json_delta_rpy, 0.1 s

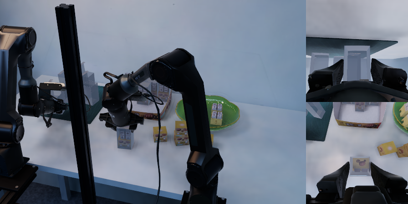R 233 7 78, 50 5 -86, 10 -100 0, 51. L 357 339 41, 86 10 -49, -12 99 0, 47. Camera -732 -358 803, 82 23 -52, 26 -96 0

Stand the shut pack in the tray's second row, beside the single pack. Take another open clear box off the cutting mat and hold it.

{"right": {"position": {"x": 1.8, "y": -1.1, "z": 11.4}, "grip": 0.44}, "left": {"grip": 0.37}}
